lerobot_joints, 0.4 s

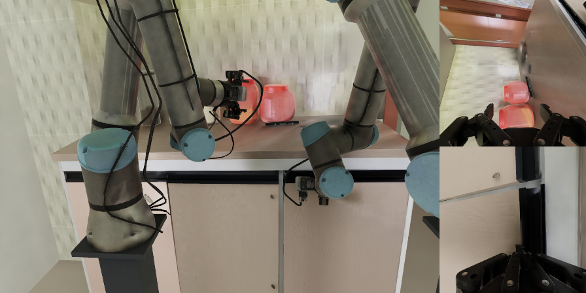R joints 124 -57 134 -45 124 -70, 385 -133 555, 89 -6 -44, 44 -5 90, 0. L joints 23 -75 153 -243 -52 -99, 437 110 853, 86 -46 -21, -19 10 -98, 88. Camera -581 55 1019, 94 14 -31, 12 -99 -6
{"right_j1.pos": 124.1, "right_j2.pos": -56.5, "right_j3.pos": 133.6, "right_j4.pos": -44.8, "right_j5.pos": 123.5, "right_j6.pos": -69.5, "right_grip.pos": 0, "left_j1.pos": 22.9, "left_j2.pos": -75.3, "left_j3.pos": 153.4, "left_j4.pos": -242.8, "left_j5.pos": -51.9, "left_j6.pos": -99.4, "left_grip.pos": 100}

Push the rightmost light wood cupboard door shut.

{"right_j1.pos": 124.7, "right_j2.pos": -55.6, "right_j3.pos": 133.2, "right_j4.pos": -46.6, "right_j5.pos": 124.8, "right_j6.pos": -69.5, "right_grip.pos": 0, "left_j1.pos": 22.9, "left_j2.pos": -75.3, "left_j3.pos": 153.4, "left_j4.pos": -242.8, "left_j5.pos": -51.9, "left_j6.pos": -99.4, "left_grip.pos": 100}
